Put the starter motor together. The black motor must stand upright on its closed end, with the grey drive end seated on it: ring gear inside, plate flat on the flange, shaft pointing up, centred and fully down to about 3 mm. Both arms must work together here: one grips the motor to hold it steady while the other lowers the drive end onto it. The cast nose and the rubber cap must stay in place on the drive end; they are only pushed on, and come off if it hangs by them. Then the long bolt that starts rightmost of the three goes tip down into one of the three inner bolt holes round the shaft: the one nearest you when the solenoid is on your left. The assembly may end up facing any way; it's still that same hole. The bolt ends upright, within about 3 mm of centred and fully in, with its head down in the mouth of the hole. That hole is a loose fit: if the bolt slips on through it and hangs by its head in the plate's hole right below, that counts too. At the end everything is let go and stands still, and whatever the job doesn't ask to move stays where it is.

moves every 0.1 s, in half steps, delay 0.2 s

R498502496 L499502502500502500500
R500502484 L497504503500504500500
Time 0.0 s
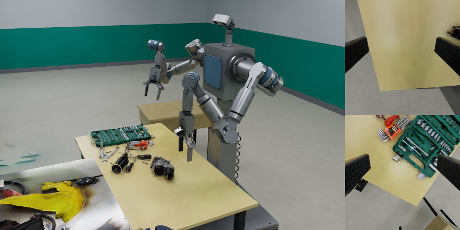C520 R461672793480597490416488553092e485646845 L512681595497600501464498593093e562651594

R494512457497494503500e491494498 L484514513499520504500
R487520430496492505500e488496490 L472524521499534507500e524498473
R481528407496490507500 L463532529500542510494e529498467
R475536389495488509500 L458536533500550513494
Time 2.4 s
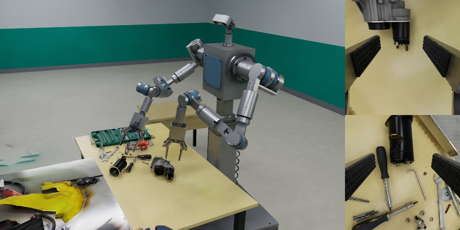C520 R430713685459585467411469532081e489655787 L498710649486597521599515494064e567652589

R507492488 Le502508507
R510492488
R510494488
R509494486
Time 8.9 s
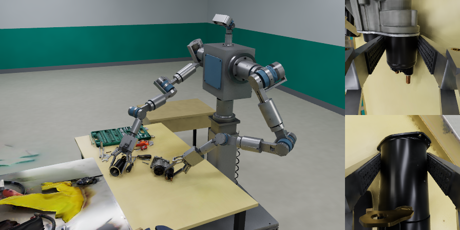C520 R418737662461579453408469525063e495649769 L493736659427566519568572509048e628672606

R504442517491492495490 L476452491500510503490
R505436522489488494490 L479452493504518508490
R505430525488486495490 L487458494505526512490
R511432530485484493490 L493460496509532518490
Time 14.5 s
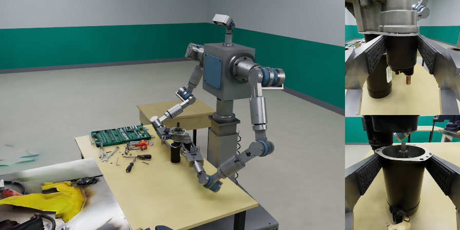C520 R504718701540515410409501459063e530678820 L519706695481493598598499519048e594665589

L495502496e511510515
L495502496e513510513
L497502497
L497502497
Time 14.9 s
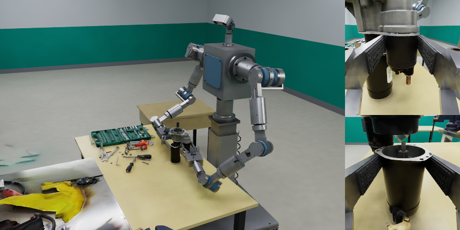C520 R504718701540515410409501459063e530678820 L518707695481493598598499519048e595666591

hold
hold
hold
hold
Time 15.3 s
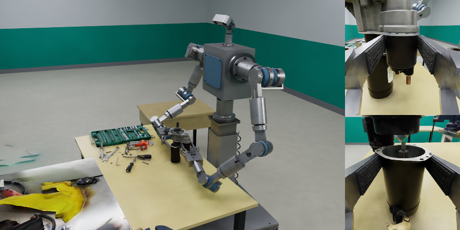C520 R504718701540515410409501459063e530678820 L518707695481493598598499519048e595666591

hold
hold
L498502499
L497502500
L491508505502502501490
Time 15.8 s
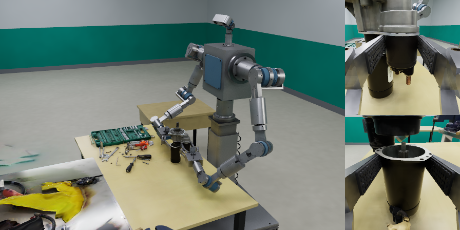C520 R504718701540515410409501459063e530678820 L518707695481493598598499519048e595666592

L485514506503502503490
L488514505
L491512505504502501490
L495508503e485508521
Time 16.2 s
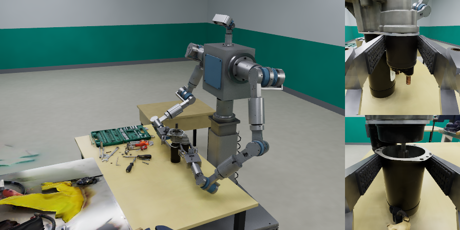C520 R504718701540515410409501459063e530678820 L516709696481492598598500519048e591667595

L496502502
L500502500
hold
hold
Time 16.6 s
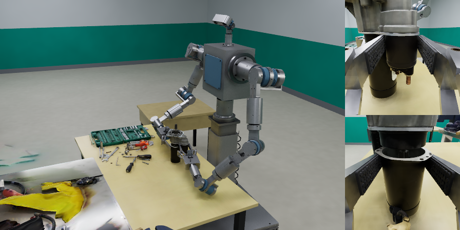C520 R504718701540515410409501459063e530678820 L515711696482490598598500518048e588668598

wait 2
L500502500
L498508499
L498510499
L498512499
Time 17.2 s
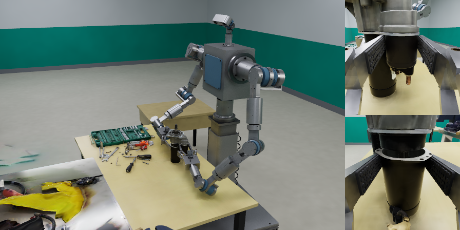C520 R504718701540515410409501459063e530678820 L515711696482490598598500518048e588669599

L500512500
L499516502
L499520502
L500500500
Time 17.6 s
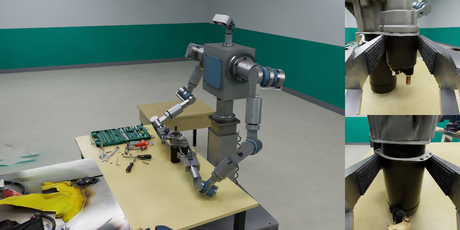C520 R504718701540515410409501459063e530678820 L515714696482490598598500518048e586669600

L500500500500500500490
L495476503
L500486500
L503486500
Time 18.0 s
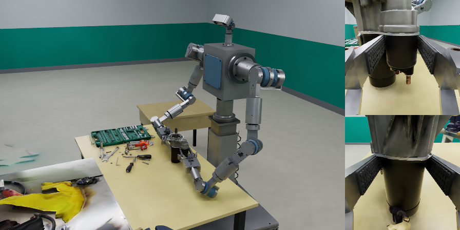C520 R505718700541515410409500459063e530678819 L516716696482492598598498518048e587669600

L502492501
hold
hold
hold
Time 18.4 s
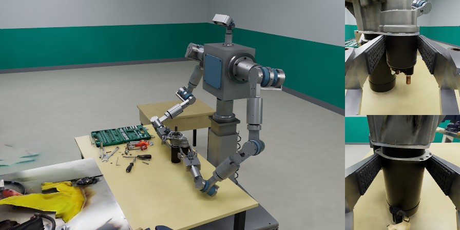C520 R505718700541515410409500459063e530678819 L516714696482492598598498518048e589669598

hold
L500502500
L498504499497500500490
L497508500
L497510500494500501490
L496510499
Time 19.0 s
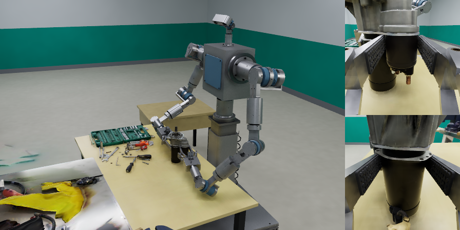C520 R505718700541515410409501459063e530678819 L516714696482493598598499518048e589669598

L496512499496500499490
L497510500
L497506500
L498506499
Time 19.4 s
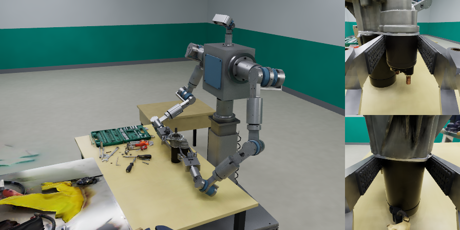C520 R505718700541515410409501459063e530678819 L515716696483496598598500517048e588668598

L498504499
hold
hold
hold
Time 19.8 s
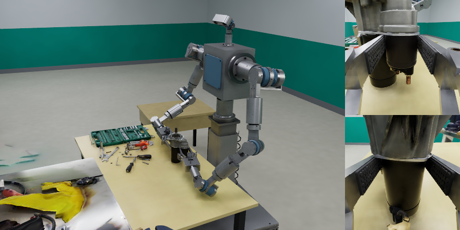C520 R505718700541515410409501459063e530678819 L515716696483496598599500517048e588668598

L498502499497500500514
hold
hold
L500500500500500500493
L500502500500500500490
